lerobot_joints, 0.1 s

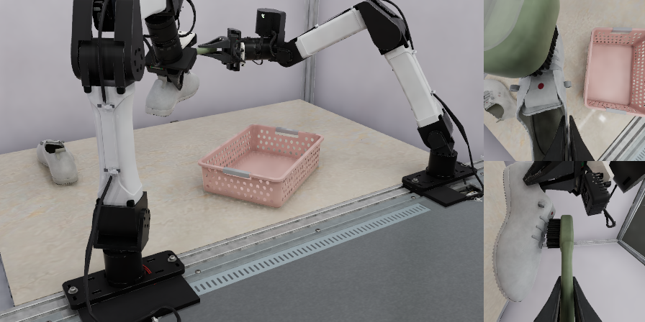R joints 34 121 92 34 -48 -85, 421 30 300, 15 99 6, 1 -6 100, 14. L joints -38 93 96 -62 1 12, 310 150 254, 38 -33 -86, -75 -65 -8, 6. Camera -721 591 555, 79 -46 -40, -51 -86 0
{"right_j1.pos": 33.9, "right_j2.pos": 120.8, "right_j3.pos": 91.8, "right_j4.pos": 34.5, "right_j5.pos": -47.7, "right_j6.pos": -85.4, "right_grip.pos": 15, "left_j1.pos": -38.4, "left_j2.pos": 92.6, "left_j3.pos": 95.8, "left_j4.pos": -62.4, "left_j5.pos": 1.2, "left_j6.pos": 11.5, "left_grip.pos": 6}

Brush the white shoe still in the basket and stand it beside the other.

{"right_j1.pos": 30.3, "right_j2.pos": 125.8, "right_j3.pos": 93.7, "right_j4.pos": 31.7, "right_j5.pos": -50.9, "right_j6.pos": -86.5, "right_grip.pos": 0, "left_j1.pos": -38.2, "left_j2.pos": 92.7, "left_j3.pos": 95.8, "left_j4.pos": -61.2, "left_j5.pos": 1.8, "left_j6.pos": 11.6, "left_grip.pos": 0}
